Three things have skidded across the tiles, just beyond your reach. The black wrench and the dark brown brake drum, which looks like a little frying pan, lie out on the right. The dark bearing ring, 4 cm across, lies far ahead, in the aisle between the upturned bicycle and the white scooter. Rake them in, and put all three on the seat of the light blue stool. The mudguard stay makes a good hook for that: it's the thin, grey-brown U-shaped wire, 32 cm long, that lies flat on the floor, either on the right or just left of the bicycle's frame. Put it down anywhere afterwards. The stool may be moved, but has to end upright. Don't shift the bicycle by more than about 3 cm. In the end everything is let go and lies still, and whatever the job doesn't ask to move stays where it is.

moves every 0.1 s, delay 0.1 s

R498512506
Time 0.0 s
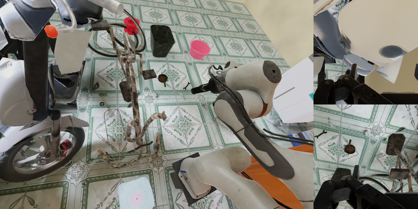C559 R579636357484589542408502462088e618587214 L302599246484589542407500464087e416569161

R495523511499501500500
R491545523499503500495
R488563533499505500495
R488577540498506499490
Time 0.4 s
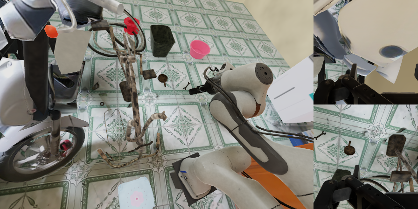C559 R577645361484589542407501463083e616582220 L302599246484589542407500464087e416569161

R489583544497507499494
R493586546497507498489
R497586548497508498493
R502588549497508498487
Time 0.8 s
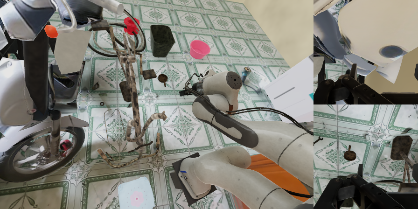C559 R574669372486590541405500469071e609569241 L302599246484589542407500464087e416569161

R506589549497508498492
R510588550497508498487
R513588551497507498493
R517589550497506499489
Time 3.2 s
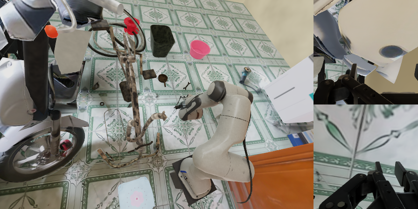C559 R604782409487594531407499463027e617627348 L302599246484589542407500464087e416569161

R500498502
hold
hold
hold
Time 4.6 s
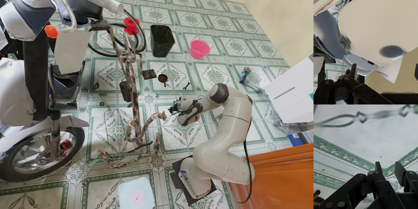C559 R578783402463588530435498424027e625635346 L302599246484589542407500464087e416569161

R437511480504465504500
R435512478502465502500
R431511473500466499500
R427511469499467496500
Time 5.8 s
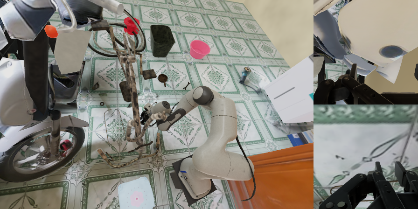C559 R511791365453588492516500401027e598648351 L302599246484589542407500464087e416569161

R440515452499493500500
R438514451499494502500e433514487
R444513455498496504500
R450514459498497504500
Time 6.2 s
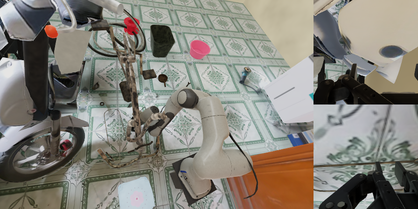C559 R490793349451586487525499403027e580651349 L302599246484589542407500464087e416569161

R463516469499499503500e465521487
R473517478499500503500
R486515489
R494512496
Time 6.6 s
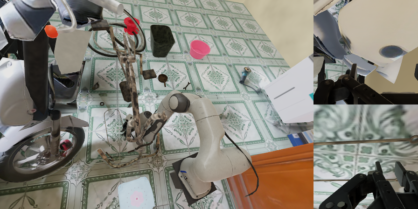C559 R480795340447583484528499404027e572655346 L302599246484589542407500464087e416569161

R500510500
R501507501
R501506500
R502506499
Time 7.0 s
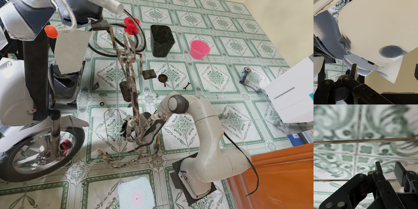C559 R479796341446583485527500404027e571657345 L302599246484589542407500464087e416569161

R501505498
R501504497
R500503498
hold
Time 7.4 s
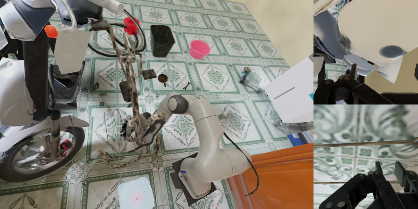C559 R480797340447583484526499404027e571658345 L302599246484589542407500464087e416569161

hold
hold
hold
hold
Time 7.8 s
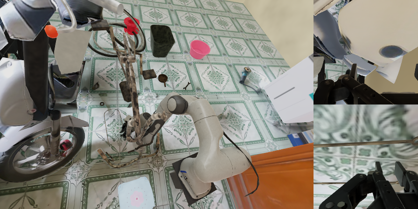C559 R479798340447583485527499404027e570658345 L302599246484589542407500464087e416569161

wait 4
R500502501
R501505502
R501505502
R501507502
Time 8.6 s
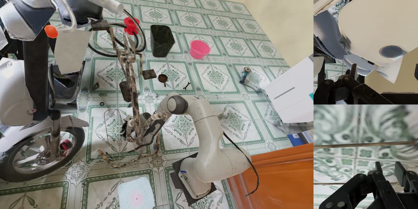C559 R480798341447584485527500404027e570658345 L302599246484589542407500464087e416569161

R501509502
R501510502
R501510501
R501509501
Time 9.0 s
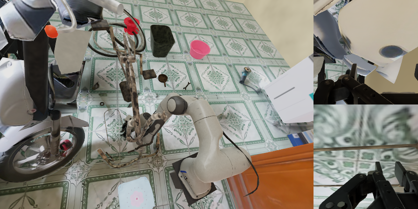C559 R480799341447584486526500403027e570659345 L302599246484589542407500464087e416569161

R501508500
R501507500
R501507500
R501507499
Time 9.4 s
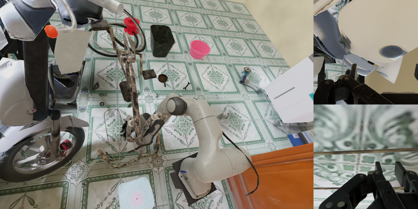C559 R480801342447584486526500403027e570661344 L302599246484589542407500464087e416569161

R501507499
R501507499
R500507499
R500507499
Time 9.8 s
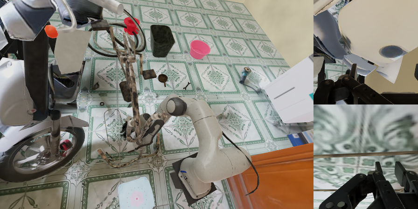C559 R480802342447584486526500403027e571662344 L302599246484589542407500464087e416569161

R501508499
R501509499
R502510499
R502511499
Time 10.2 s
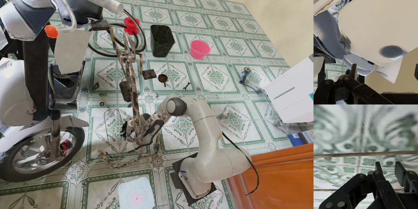C559 R479802342446583486525500403027e571663344 L302599246484589542407500464087e416569161

R503513498
R500500500500500500500
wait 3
R505500502500501499500
R509501503500502498500
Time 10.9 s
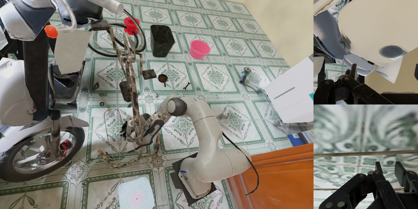C559 R479802342446583486525500403027e571663344 L302599246484589542407500464087e416569161

R517502508500504497500
R524504512500506495500
R529504517500508494500
R531502520499509492500
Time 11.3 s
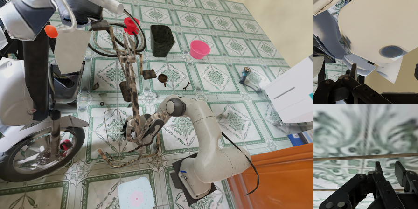C559 R482802345445583490520501402027e569662344 L302599246484589542407500464087e416569161

R531504522499510492500
R531506524499511492500
R528505524498512493500
R526505523498513493500
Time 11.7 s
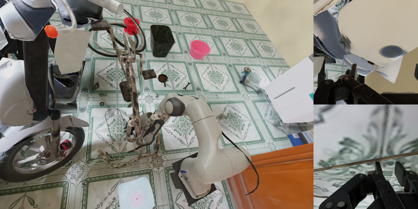C559 R487802353447585496509501400027e568658344 L302599246484589542407500464087e416569161

R524506524498513493500
R523506524498513493500
R521505524497513494500
R520505524497513494500
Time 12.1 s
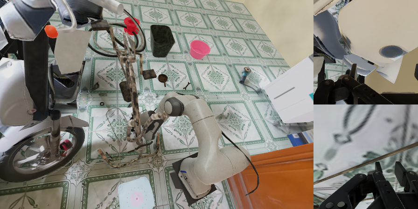C559 R491802362450587503496501400027e567656344 L302599246484589542407500464087e416569161

R518506525497513494500
R516507526497513494500
R514509526497513495500
R512508526497513495500
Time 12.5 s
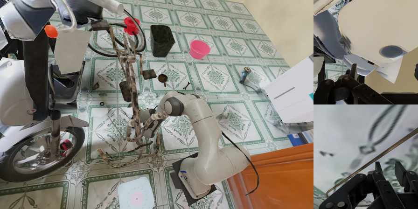C559 R495802371453588509482501402027e566656344 L302599246484589542407500464087e416569161

R512510525496513495500
R510511522496512495500
R509513516496510495500
R508512512496509495500
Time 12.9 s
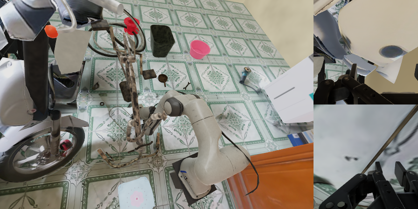C559 R497802380455588514471501404027e566656344 L302599246484589542407500464087e416569161

R507514509496508496500
R507515507496507496500
R508515506496506496500
R508515503497504496500
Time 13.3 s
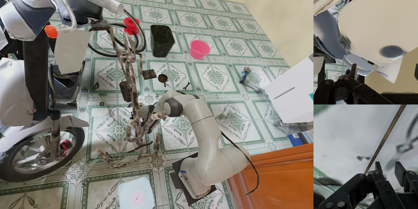C559 R497802384457589517465501406027e565656343 L302599246484589542407500464087e416569161

R508515503497504496500
R508516503496505497500
R508517504496505497500
R508516502496504497500
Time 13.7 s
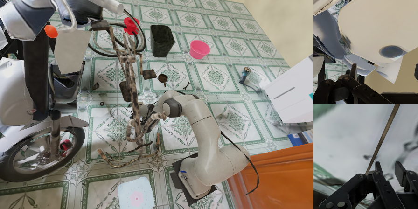C559 R497802386458589518462501408027e564656343 L302599246484589542407500464087e416569161

R508516499496503497500
R508517496496503497500
R508516495496502497500
R508517494496502497500
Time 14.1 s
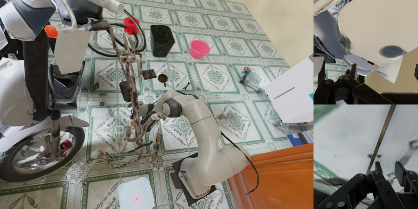C559 R497802388458589519460501408027e564656343 L302599246484589542407500464087e416569161

R500500500500500500500
hold
hold
hold
R501501498
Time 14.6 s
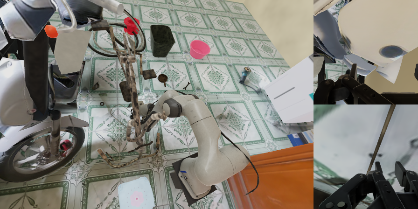C559 R497802388458589519460501408027e564655343 L302599246484589542407500464087e416569161

R501501498
R501501498
R501501498
R501501498
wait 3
R502489499
R503478499
R515478499499501499500
R527479499
R544484495498503497500
R555490491497505496500
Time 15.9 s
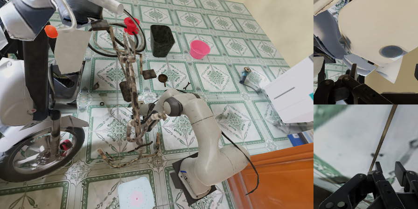C559 R502800388460590519459501409027e565652344 L302599246484589542407500464087e416569161

R553485480495510496500
R545478470494515495500
R532477470494515496500
R523479473495513496500
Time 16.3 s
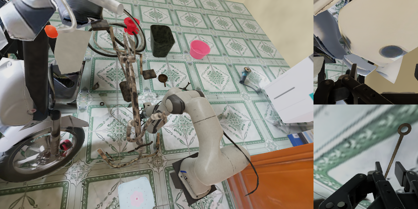C559 R517800383467592520449500414027e566647344 L302599246484589542407500464087e416569161

R512482482497509498500
R507485490498506499500
R503487495499504500500
R501488498499503500500
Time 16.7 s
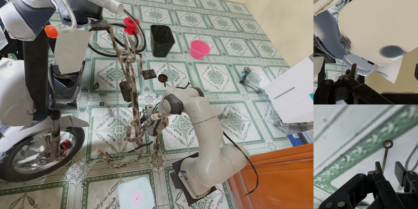C559 R520798379470593520445500417027e562642343 L302599246484589542407500464087e416569161

R500489499
R499489499
R498491499
R499494499
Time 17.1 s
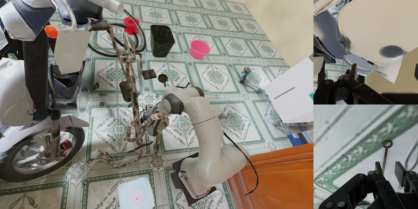C559 R521796379471593520443500418027e562641343 L302599246484589542407500464087e416569161

R499497499
hold
hold
hold
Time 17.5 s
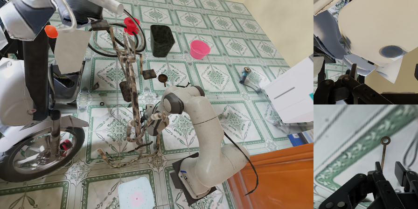C559 R520795379471593520442499418027e561639342 L302599246484589542407500464087e416569161

hold
hold
hold
hold
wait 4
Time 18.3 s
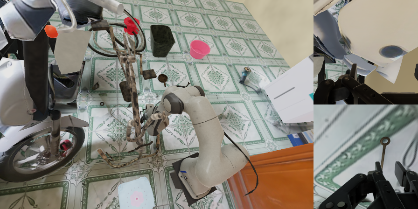C559 R520795379470593520443499418027e561639342 L302599246484589542407500464087e416569161

hold
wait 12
R501502499
R502504499
R502507500
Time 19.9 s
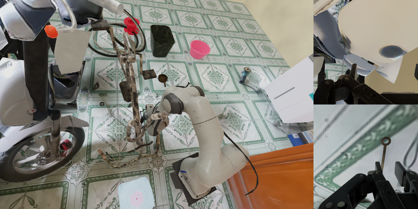C559 R520795379471593520443499418027e561640343 L302599246484589542407500464087e416569161

R502509500
R501508501
R501508501
R500509501
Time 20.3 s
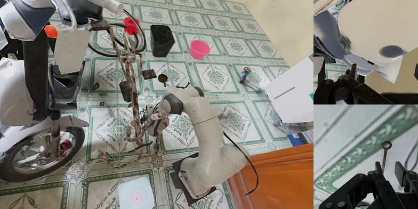C559 R521798379471594520443499418027e562642343 L302599246484589542407500464087e416569161

R500507501
R500507501
R500508501
R500506501
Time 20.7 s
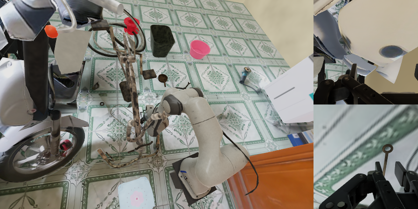C559 R521800379471594520442499418027e562644343 L302599246484589542407500464087e416569161

R500506500
R499505500
R499505500e506506503
R499505501e506505503
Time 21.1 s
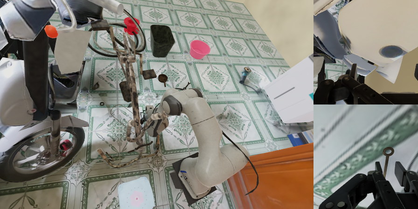C559 R521801379471594520442499418027e562645343 L302599246484589542407500464087e416569161

R499505501
R500505501
R500505500
R499505500
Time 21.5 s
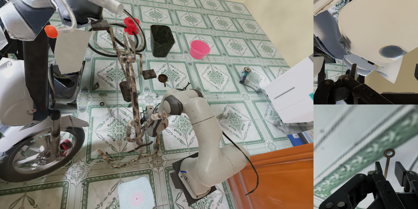C559 R521802379470593519443499418027e563647343 L302599246484589542407500464087e416569161

R499505500
R499506500
R499507499
R500508499
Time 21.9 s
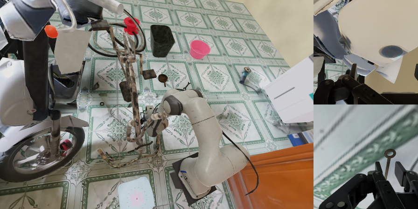C559 R521803379470593520443499418027e563647343 L302599246484589542407500464087e416569161

R500510499
R500511498
R500500500
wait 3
R500500500500500500474
R500500499500500500474
R501500499500500500478
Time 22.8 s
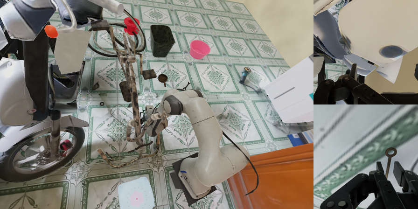C559 R521802380470593520442499418013e564647344 L302599246484589542407500464087e416569161

R501500498500500500488
R501500498
R501500498
R501500498
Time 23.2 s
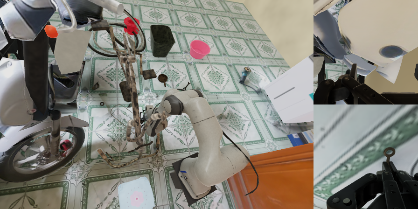C559 R521802380470593520442499418004e564647344 L302599246484589542407500464087e416569161

R501500498
R501500498
R501500498
R501500498
R501500498
R501500498
R501500498
R501500498
R501500498
R501500498
R501500498
R501500498
R501500498
R501500498
R500495499
R500491499
R496484504501497501496
R492477509501495502496
R483472518503493505496
R477468526504492507496
R474470528505493508496
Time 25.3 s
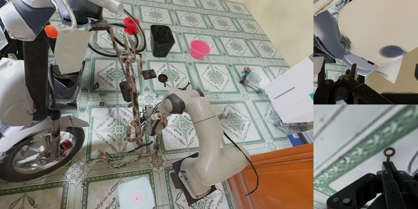C559 R517799381466592520447499415004e566646345 L302599246484589542407500464087e416569161

R473473528506496509496
R472480526506495510496
R471485524507493511496
R474490523507492511496
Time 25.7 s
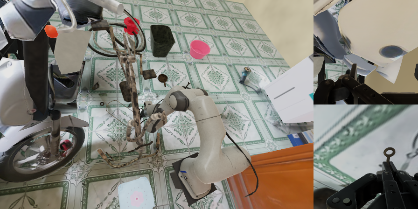C559 R510793387458588522451498413004e572646347 L302599246484589542407500464087e416569161

R479495522507492510496
R486499518505495508496
R490500514504497505496e516517503
R492500510503499504496
